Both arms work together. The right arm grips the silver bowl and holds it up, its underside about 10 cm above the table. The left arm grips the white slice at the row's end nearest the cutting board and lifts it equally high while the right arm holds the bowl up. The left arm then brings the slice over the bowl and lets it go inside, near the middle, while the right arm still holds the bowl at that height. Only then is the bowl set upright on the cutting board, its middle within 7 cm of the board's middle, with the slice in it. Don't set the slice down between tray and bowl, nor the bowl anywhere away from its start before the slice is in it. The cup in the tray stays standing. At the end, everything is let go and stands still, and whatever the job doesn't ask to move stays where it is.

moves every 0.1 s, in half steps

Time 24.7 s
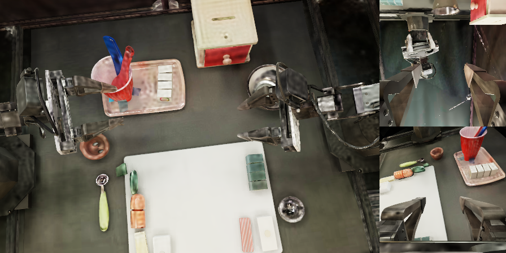C576 R521643290413549497494484401057 L464628296595522523477498597057

R509504505510496497478 L504508501491498507500
R519508509519492495478 L508516501482494512500
R536510519534488490488 L518526504473488521500
R547512529544484486500 L528532504464484525500
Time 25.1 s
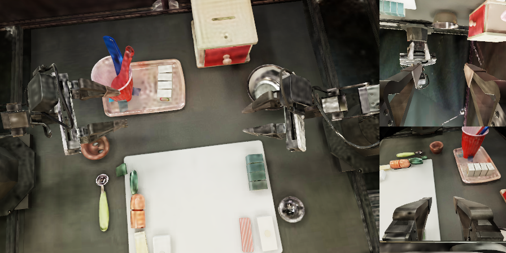C576 R525645291415553499500499400036 L465634296591535524472509595057

R558516536551482483500 L532538504461478531500
R564518537551480483500 L532540504465476534500
R569518540549480482500 L534540503469470532500
R573518540545482482500 L534542503473466533500
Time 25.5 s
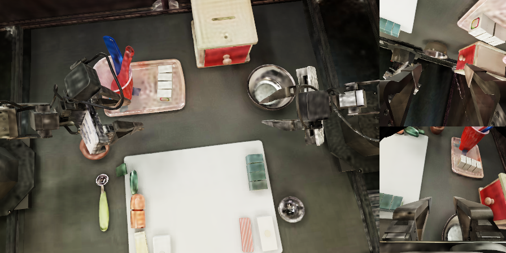C576 R537649297421561507516532407036 L470644296576560526452524584057

R573520540543484482500 L536540505485464532500
R575520541543482482500 L535538507491462533500
R573524540543482478500 L533536509498456530500
R573526540542484475500 L533534509500450526500
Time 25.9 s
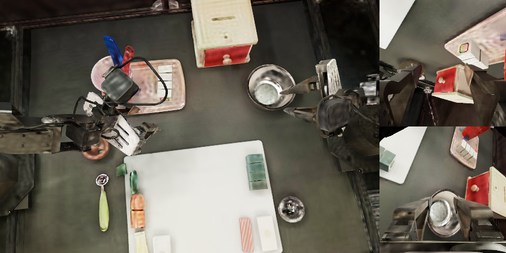C576 R550652305427566516533555424036 L475654296552576538427517566057

R564528533537482469500 L531528510509450519500
R558528530533480462500 L528526514516450516500
R549528525524478457500 L524520515523450511500
R537522521516478454500 L522516519527450506500
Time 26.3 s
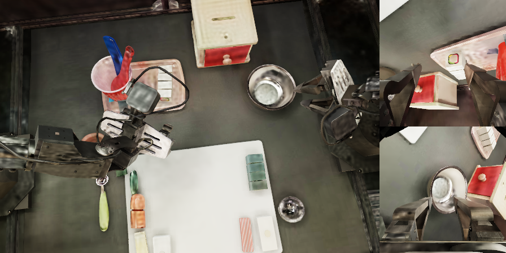C576 R561659310442578521558559444036 L478663298527577557408503540057

R524516517506478452500 L517510523532452502500
R516514512501476452500 L517506525534454499500
R509514509496476453500 L513496524531460494500
R503514508494476457500 L509492521529466492500
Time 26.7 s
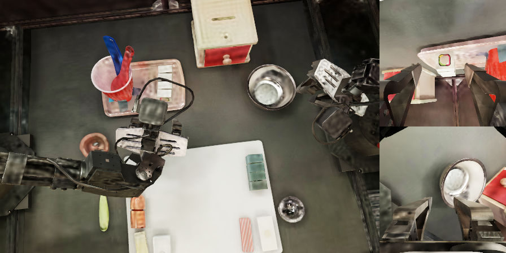C576 R566663312465592516582538457036 L480667301508566575401498513057

R497508506492482469500 L508486517523476493500
R495504505493488477500 L509482511517484492500
R494498503495496489500 L507478509511492493500
R494496501 L509478505507496495500
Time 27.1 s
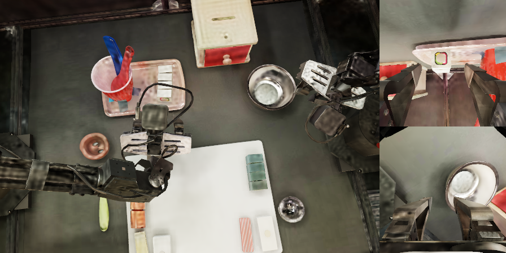C576 R566664312477597510589526463036 L480668303502559581400498504057

R494492503 L509476505505498495500
R494492501 L507478505503500494500
R494494503 L508476503503500494500
R496496501 L508476503503500494500
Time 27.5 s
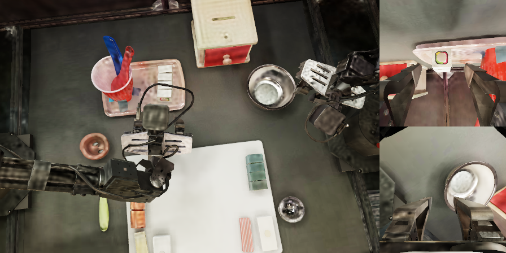C576 R566664312477597510589525462036 L480668303502559581400498504057

R498498502 L506478503503500494500
L504482503
L504486501
L502492500
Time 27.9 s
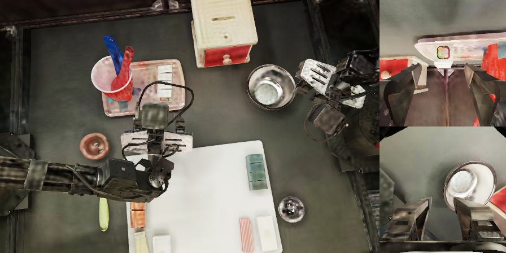C576 R565664312476597510589526462036 L481666303503558582400500504057

hold
hold
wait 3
R493522507
R486542516
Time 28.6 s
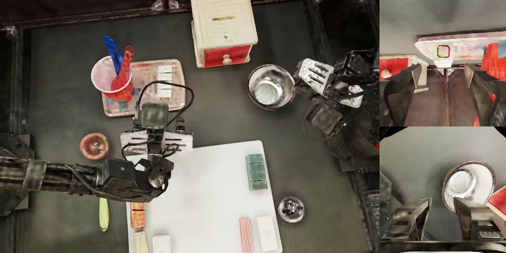C576 R564665313476596510589526462036 L481665303503558582400500504057

R486564516
R490574513
R495562505
R500544502
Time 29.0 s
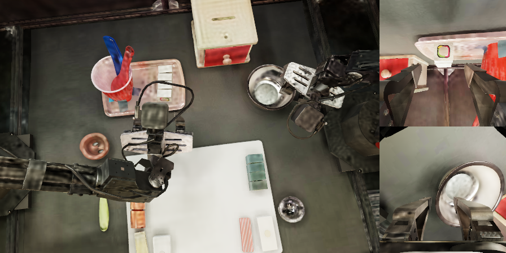C576 R560675316475596510589527462036 L481665303503558582400500504057

R506526497
R511516495
R513510494
R513508496
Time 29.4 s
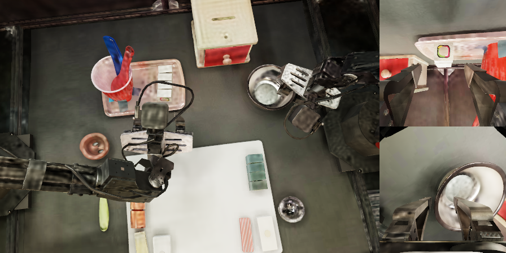C576 R560676316475596510589527462036 L481665303503558582400500504057

R513508494
R513508494
R509506495
R504502499
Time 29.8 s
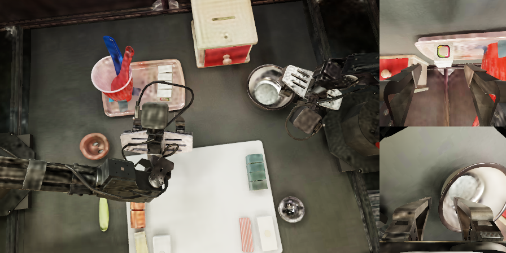C576 R561677316476597510589525462036 L481665303503558582400500504057

hold
hold
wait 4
R500500500502500500463
R500500500500500500463
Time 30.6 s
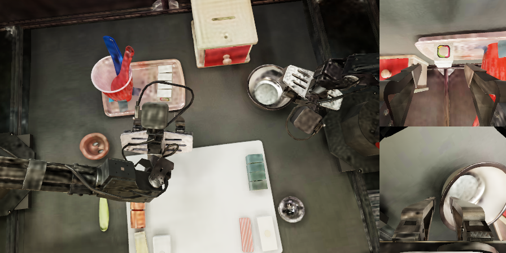C576 R561677316477597510589526462014 L481665303503558582400500504057

R500502498500498500477
R498498500500498500494
R498500500500500500494
R498500500500500500494
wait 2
R498486500
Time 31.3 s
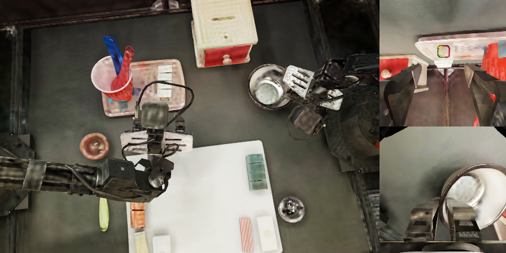C576 R562677316477597510589525462006 L481665303503558582400500504057

R496470499
R479434505502492502494
R460406509502484502494
R436394511502468502494
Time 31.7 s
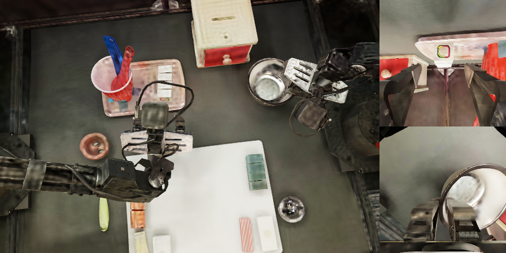C576 R559667316477597508592524468006 L481665303503558582400500504057

R422396512500458502494
R434416509500466502494
R455436506500480502494
R475462503500490502494
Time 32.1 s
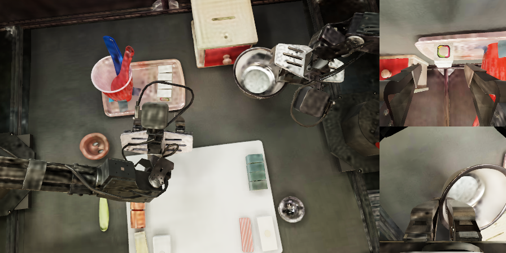C576 R550654318476597504596524485005 L481665303503558582400500504057

R486480500
R490490501
R492492501
R492492503
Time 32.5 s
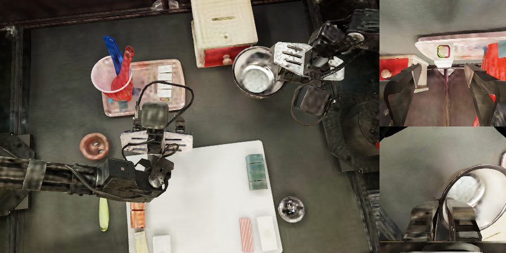C576 R549653318476597504596524486005 L481665303503558582400500504057

R492492501
R494494501
R496496499
hold
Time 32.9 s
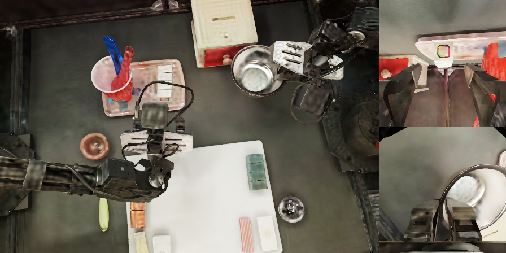C576 R548652318475597504596525487005 L481665303503558582400500504057

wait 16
L500512516
L501528536
L500540561
L492556576
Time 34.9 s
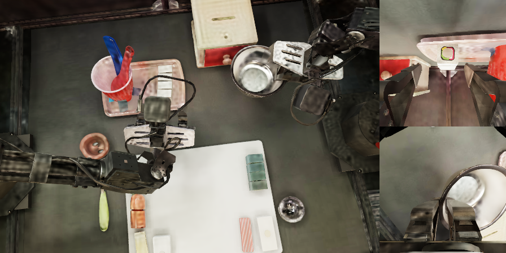C576 R548652318475597504596525487005 L482668309505558581400502505057

L490554571
L492548559
L492538541
L492530527
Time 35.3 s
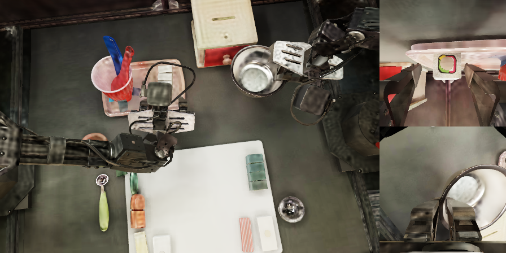C576 R548652318475597504596525487005 L482674318504558582400502504057

L492520517
L493516509
L491512507
L491512505
L491512507
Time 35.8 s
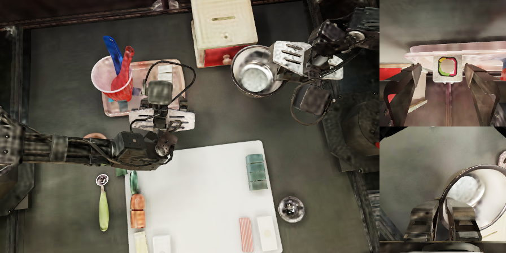C576 R548652318475597504596525487005 L482675319505558582400502504057

L491512505
L491510505
L494508503
L498504502
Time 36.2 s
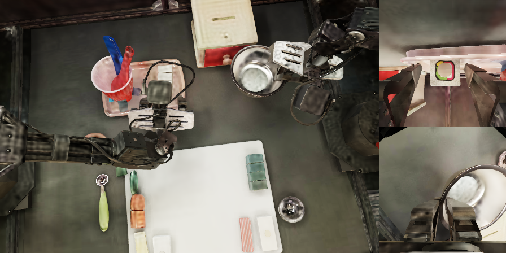C576 R548652318475597504596525487005 L481676319504558582400501504057

hold
hold
hold
L500498500500498500463
L500500500500498500463
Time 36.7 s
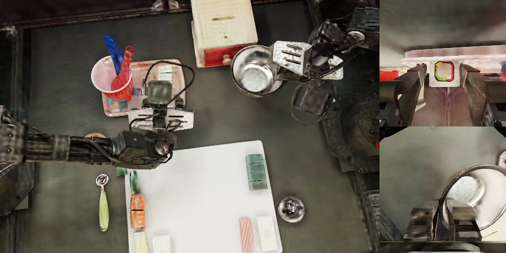C576 R548652318475597504596525487005 L481677320503558582400500504040

L500498500500498500476
L502498500500498500483
L504498499500500500483
L504498499500500500483
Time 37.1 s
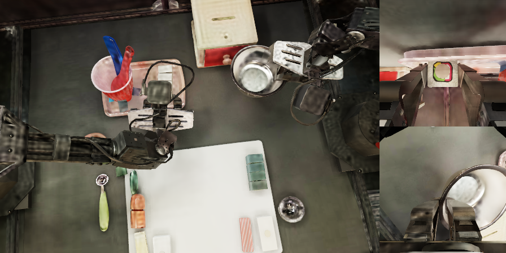C576 R548652318475597504596525487005 L481677320502558582400500503037

hold
hold
L501486496
L499474492
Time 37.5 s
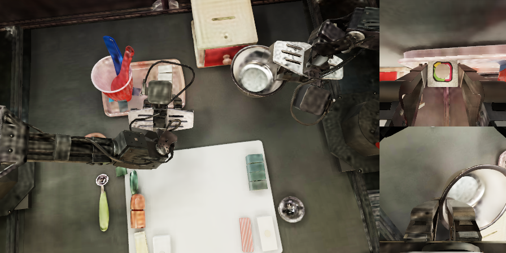C576 R548652318475597504596525487005 L481677320501558582400499503037

L501444478
L505412464
L510390459499502494490
L508382457499502494490
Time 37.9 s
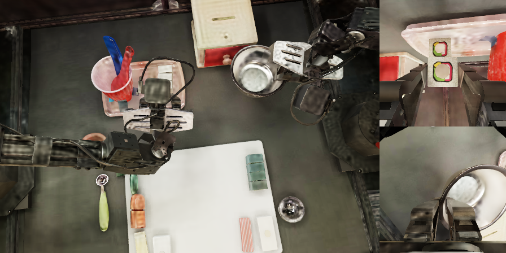C576 R548652318475597504596525487005 L480664315501558581400498502036

L506404471499500494490
L507426481501502494490
L505458491
L505474495
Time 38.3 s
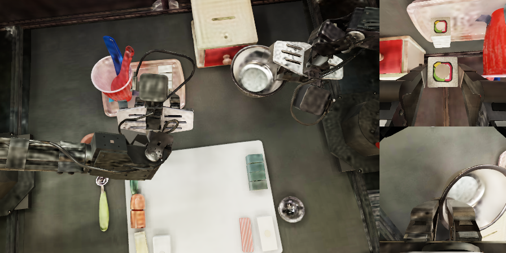C576 R548652318475597504596525487005 L480654313501558582400498503036

L505482495
L505486493
L505486495
L507484495
L505488495
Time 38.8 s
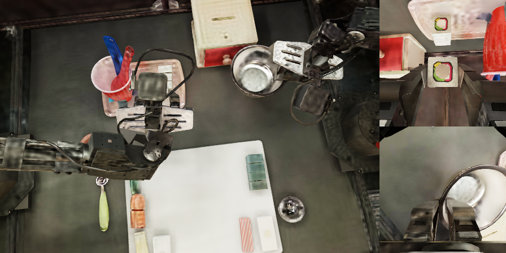C576 R548652318475597504596525487005 L481653313502558582400500503036

L505494497
L502496498
hold
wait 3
L514480502498508502490
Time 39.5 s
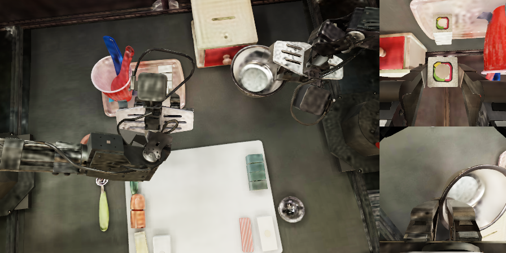C576 R548652318475597504596525487005 L481652312503558582400500504036

L529458506495518503490
L551436509492534503490
L565428515489546505490
L570434522487550504490
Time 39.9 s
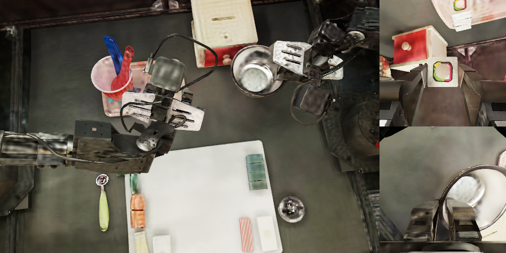C576 R548652318475597504596525487005 L491642312519562576404495529036

L570442522485552504490
L570454520485552504490
L574458516484552502490
L576464518484552502490
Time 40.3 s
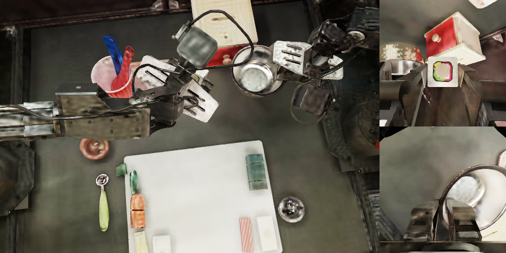C576 R548652318475597504596525487005 L503633315540569560421493561036

L580470517484552502490
L586488520483550504490
L590500520481550505490
L602518520481550505490
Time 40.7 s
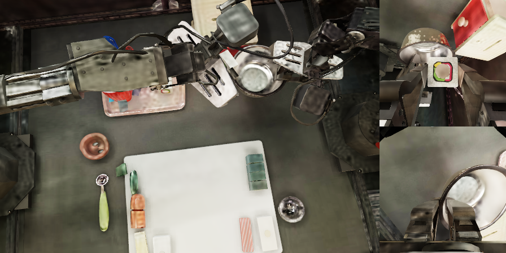C576 R548652318475597504596525487005 L518630317553576538448494585037

L608532523481550505490
L598556523484534502490
L586574520486518500490
L563574515490506497490
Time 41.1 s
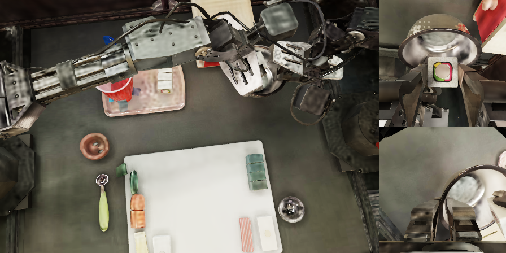C576 R548652318475597504596525487005 L534639321556580521466498594037

L543570508494502497490
L527550510
L519534507
L511516506
